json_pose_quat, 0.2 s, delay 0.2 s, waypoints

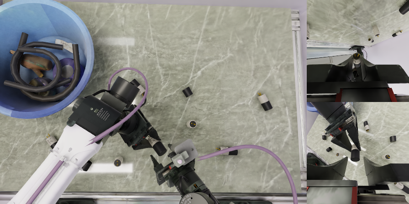R 220 -12 160, 66 53 -53, 51 -84 -20, 56. L 253 15 144, -22 -48 -85, 69 -69 21, 26. Camera 307 29 701, 10 -3 -99, 2 -100 3
{"right": {"position": [0.220, -0.012, 0.160], "rotation": [0.212, -0.855, -0.188, -0.435], "gripper": 0.056}, "left": {"position": [0.253, 0.015, 0.144], "rotation": [0.194, 0.897, 0.344, -0.198], "gripper": 0.026}}

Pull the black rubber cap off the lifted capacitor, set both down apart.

{"right": {"position": [0.226, -0.007, 0.163], "rotation": [0.221, -0.852, -0.178, -0.441]}, "left": {"position": [0.255, 0.016, 0.143], "rotation": [0.193, 0.896, 0.348, -0.199], "gripper": 0.000}}
